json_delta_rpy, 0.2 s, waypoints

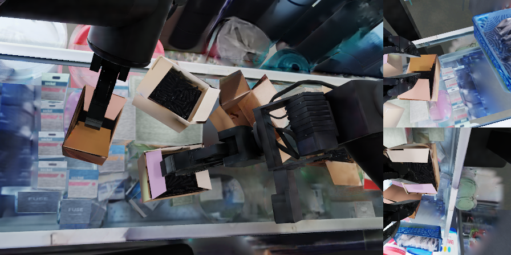R 280 15 118, -6 63 -77, -7 77 64, 37. L 377 144 119, -44 15 -89, 84 -30 -46, 36. Camera 163 204 753, 27 -33 -90, -10 -94 31

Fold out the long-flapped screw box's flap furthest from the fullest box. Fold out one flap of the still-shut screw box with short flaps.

{"right": {"position": {"x": -1.5, "y": 8.0, "z": -20.4}, "rotation": {"roll": 0.2, "pitch": 0.3, "yaw": 0.0}, "grip": 0.34}, "left": {"position": {"x": -7.7, "y": 1.5, "z": -22.2}, "rotation": {"roll": 0.1, "pitch": 0.4, "yaw": -0.1}, "grip": 0.34}}
